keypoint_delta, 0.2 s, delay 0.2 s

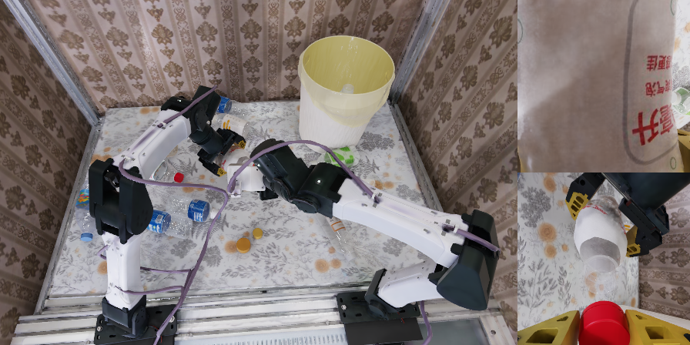R -12 609 406, -39 63 67, -1 -73 68, 29. L -93 715 508, 45 89 6, 60 -35 72, 73. Camera 860, -2 84 54, 100 2 0

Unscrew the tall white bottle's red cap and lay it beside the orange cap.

R504494492498479518498522479 L498500501477513471525486528
